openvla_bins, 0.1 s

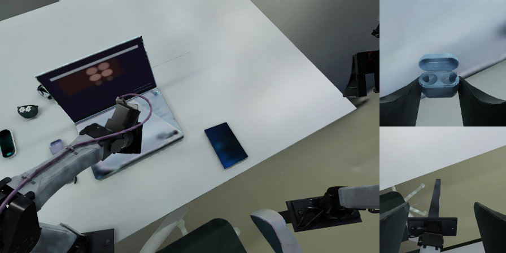R 453 -97 613, -7 -7 100, 99 -13 6, 87. L -205 69 817, 0 -1 100, 100 5 0, 46. Camera 835, 0 -41 -91

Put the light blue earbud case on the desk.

128 128 128 128 128 128 255 132 138 124 128 130 134 82
